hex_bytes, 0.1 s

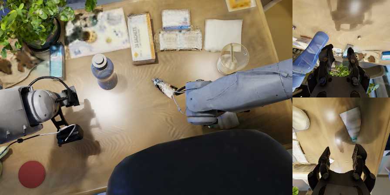R 200 993 125, 28 96 6, 3 6 -100, 74. L -241 945 152, 13 96 25, -95 19 -24, 40. Camera 1059, 0 99 16, 100 0 0

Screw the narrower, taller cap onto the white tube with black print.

7927BE7D27EA7F18736207DF8458117D38247A5A8A
